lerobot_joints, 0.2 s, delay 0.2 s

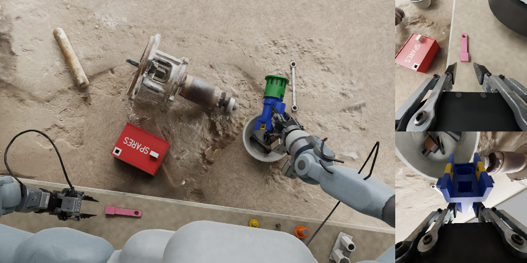R joints -25 49 -67 75 -73 -19 -13, 499 -158 154, 68 28 -67, 5 90 43, 34. L joints 44 -18 66 -70 -15 -42 17, 117 362 155, 1 -66 -75, -100 -3 1, 39. Camera 100 44 1551, 21 3 -98, 14 -99 0
{"right_j1.pos": -24.6, "right_j2.pos": 49.1, "right_j3.pos": -67.1, "right_j4.pos": 74.8, "right_j5.pos": -73.3, "right_j6.pos": -18.8, "right_j7.pos": -12.9, "right_grip.pos": 34, "left_j1.pos": 44.2, "left_j2.pos": -17.8, "left_j3.pos": 66.1, "left_j4.pos": -69.9, "left_j5.pos": -14.7, "left_j6.pos": -41.8, "left_j7.pos": 16.7, "left_grip.pos": 39}

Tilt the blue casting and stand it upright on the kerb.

{"right_j1.pos": -38.1, "right_j2.pos": 50.9, "right_j3.pos": -57.4, "right_j4.pos": 64.8, "right_j5.pos": -70.2, "right_j6.pos": -32.8, "right_j7.pos": 11.0, "right_grip.pos": 0, "left_j1.pos": 44.2, "left_j2.pos": -17.8, "left_j3.pos": 66.1, "left_j4.pos": -69.9, "left_j5.pos": -14.7, "left_j6.pos": -41.8, "left_j7.pos": 16.7, "left_grip.pos": 39}
